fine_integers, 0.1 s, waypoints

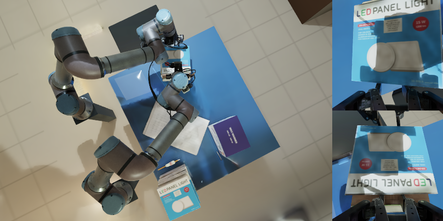R 649 200 118, 14 31 -94, 91 -42 0, 34. L 726 381 119, 16 -16 -97, -90 39 -21, 45. Camera 434 -78 1420, 4 8 -100, 89 -45 0
64932,20030,11805,-24621,-15770,-4230,3401,72581,38052,11920,-16754,25738,-3432,4546

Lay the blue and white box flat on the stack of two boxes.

64587,20962,11063,-24561,-15823,-4262,3386,72292,38607,11443,-16660,25785,-3504,4466
